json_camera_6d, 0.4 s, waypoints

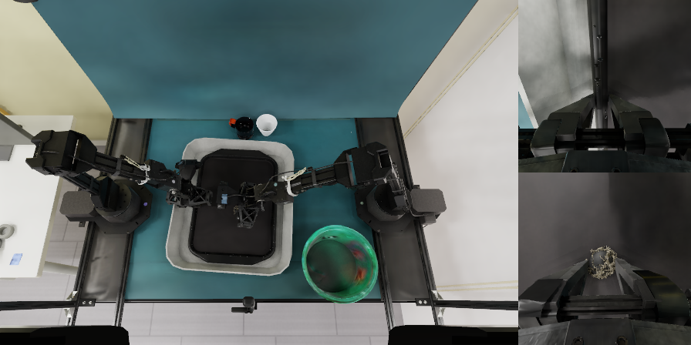R -69 136 1072, -37 34 86, 6 -92 39, 30. L -230 117 1084, 12 39 91, 99 0 -13, 16. Camera 1065, 0 -39 -92
{"right": {"position": [-0.069, 0.136, 1.072], "rotation": [-0.927, -0.196, -0.321, 0.058, -0.918, 0.391], "gripper": 0.030}, "left": {"position": [-0.230, 0.117, 1.084], "rotation": [0.049, -0.919, 0.391, 0.992, -0.002, -0.129], "gripper": 0.016}}

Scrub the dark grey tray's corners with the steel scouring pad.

{"right": {"position": [-0.086, 0.108, 1.089], "rotation": [-0.926, -0.210, -0.315, 0.075, -0.917, 0.392], "gripper": 0.000}, "left": {"position": [-0.232, 0.118, 1.086], "rotation": [0.046, -0.918, 0.394, 0.992, -0.004, -0.124], "gripper": 0.000}}
